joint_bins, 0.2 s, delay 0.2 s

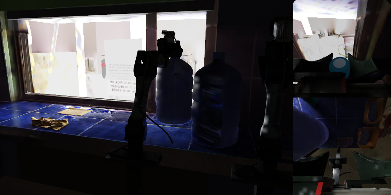R joints -11 85 111 -87 -5 -10, 275 -294 327, 49 -1 -87, 0 -100 1, 87. L joints -1 116 106 33 15 -5, 617 196 452, 88 -27 39, -29 -96 -2, 54. Camera -852 -73 475, 93 30 -22, 31 -95 0

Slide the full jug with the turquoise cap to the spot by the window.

128 128 128 128 128 128 255 127 129 131 125 117 132 38
